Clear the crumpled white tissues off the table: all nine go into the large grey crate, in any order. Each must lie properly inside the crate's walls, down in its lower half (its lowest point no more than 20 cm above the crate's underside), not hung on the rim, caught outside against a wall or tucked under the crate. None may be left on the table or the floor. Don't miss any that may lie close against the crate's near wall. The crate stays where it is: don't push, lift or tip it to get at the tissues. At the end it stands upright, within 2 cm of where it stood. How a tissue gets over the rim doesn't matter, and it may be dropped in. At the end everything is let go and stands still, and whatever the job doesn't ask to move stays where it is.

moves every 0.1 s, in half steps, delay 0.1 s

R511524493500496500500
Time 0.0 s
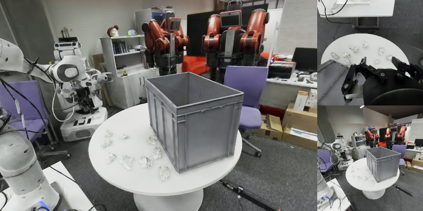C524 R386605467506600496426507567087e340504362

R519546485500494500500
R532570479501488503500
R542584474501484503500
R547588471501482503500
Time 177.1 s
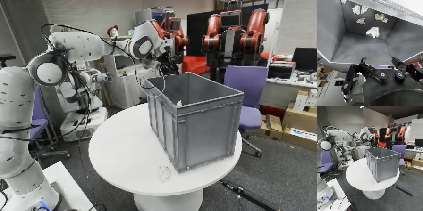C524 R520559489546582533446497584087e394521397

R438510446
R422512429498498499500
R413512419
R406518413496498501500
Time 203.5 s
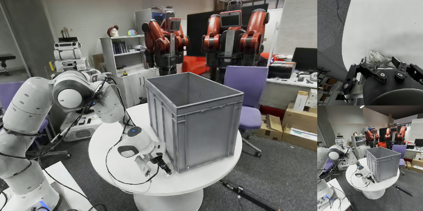C524 R499682419542590513449512585087e417538389

R497500503
hold
hold
hold
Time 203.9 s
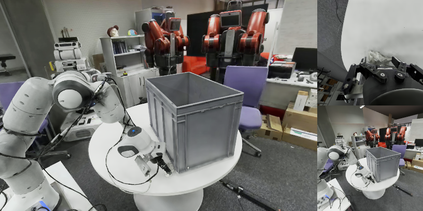C524 R499682420542590513450511586087e417539389

hold
R498500499499500502460
R498500499499500502460
R498500499499500502460
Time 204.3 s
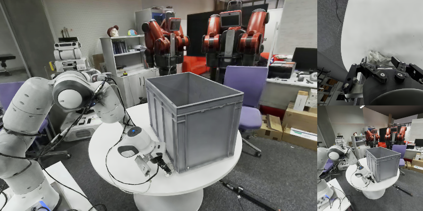C524 R499682420542590513450511586076e417539389

R498500499499500502460
R497502497499500502460
R497502497499500502460
R497502497499500502460
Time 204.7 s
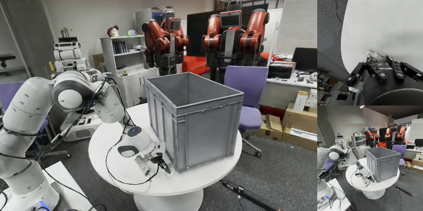C524 R499682420542590513450511586055e417539389

hold
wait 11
R487476496
R477452493
R463412490
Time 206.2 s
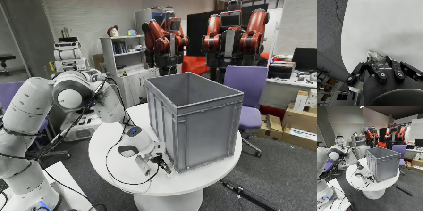C524 R499681420542590513450511586051e416538389

R447378487499498502460
R439346489499498502460
R444372490499498504477
R500500500500500500493
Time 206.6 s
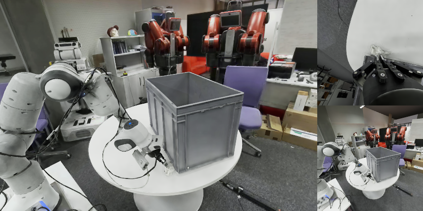C524 R497668420543589514449511585004e409530388

R500500500
R505524497
R509514499
R511500499
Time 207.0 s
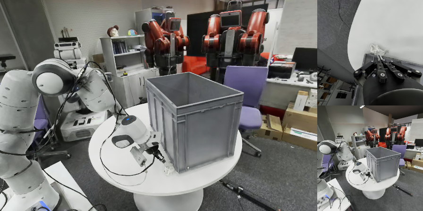C524 R495666420542590514449511585000e405526388

R512494502
R510494501
R509496499
R507496498
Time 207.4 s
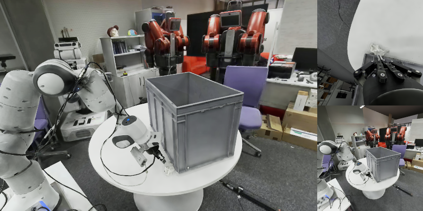C524 R496666420542589514449511585000e406526388

R504498499
hold
hold
hold
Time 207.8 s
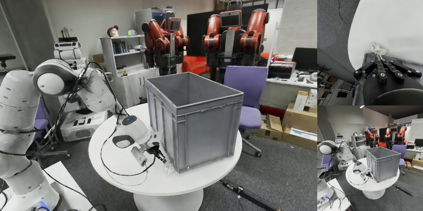C524 R497665420543589514449511585000e406526388

hold
hold
hold
hold
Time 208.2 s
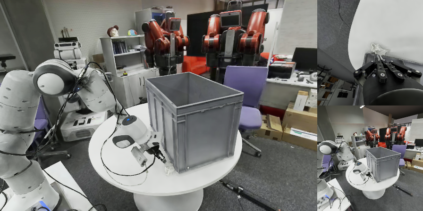C524 R497665420543589514450511586000e406526388

R494502492497494503540
R489502482494490506540
R485502476491488510540
R482502471490488511540
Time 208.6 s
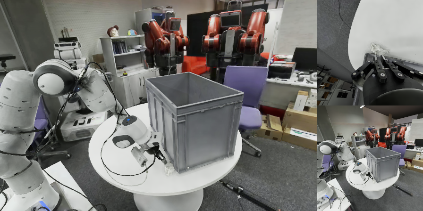C524 R496666419542590514449511585023e406526388

R484496472490488511540
R483490475493488510540
R481486479493488510530
R480484479493486510517
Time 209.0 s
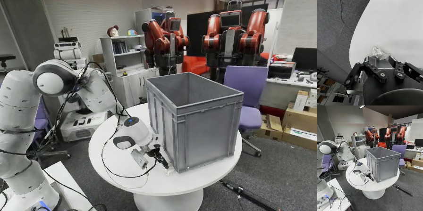C524 R495668416538592512446512584076e406526388

R481482481493488508500
R483480486494490506500
R485480489494492504500
R485480493494492504500
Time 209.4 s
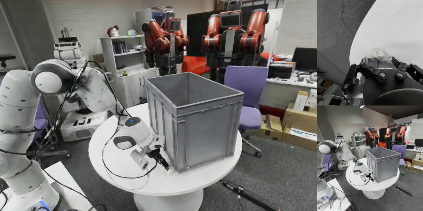C524 R495668414536593511444512582086e405526388

R485480493496492505500
R485480493496494505500
R488480492499496504500
R488486492
